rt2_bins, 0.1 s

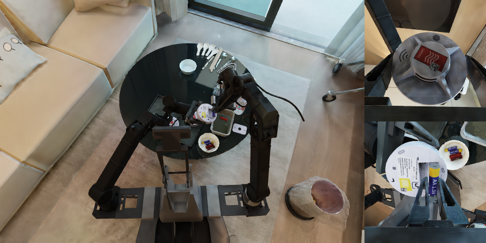R 340 -173 312, 7 36 -93, -6 -93 -36, 12. L 340 -133 277, -39 -90 19, 91 -41 -9, 95. Camera -144 -14 1129, 47 -1 -88, -2 -100 0

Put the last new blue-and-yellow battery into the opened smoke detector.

0 128 129 126 128 128 128 255 128 128 128 128 128 128 118
